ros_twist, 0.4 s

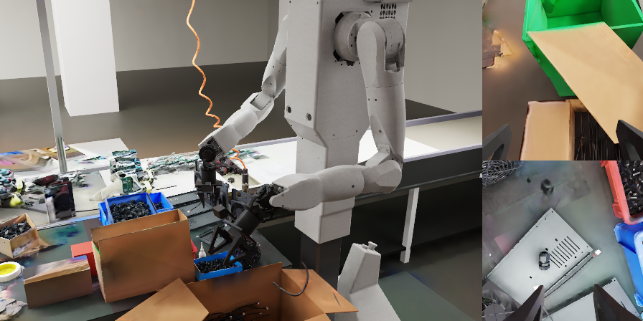R 390 -216 163, 6 15 -99, 88 -47 -2, 41. L 601 303 275, 79 10 -61, 0 -99 -15, 89. Base. Head -20 60. Camera 1085 1304 958, -45 -82 -34, -88 48 0

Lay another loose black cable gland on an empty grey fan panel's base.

right_twist: {linear: {x: 0.245, y: -0.087, z: 0.087}, angular: {x: 0.06, y: -0.07, z: -0.03}}
right_gripper: {position: 0.042}
left_twist: {linear: {x: 0.000, y: 0.000, z: 0.000}, angular: {x: 0.00, y: 0.00, z: 0.00}}
left_gripper: {position: 0.089}
cmd_vel: {linear: {x: 0.000, y: 0.000}, angular: {z: 0.000}}
head: {pan: 0.00, tilt: 0.00}
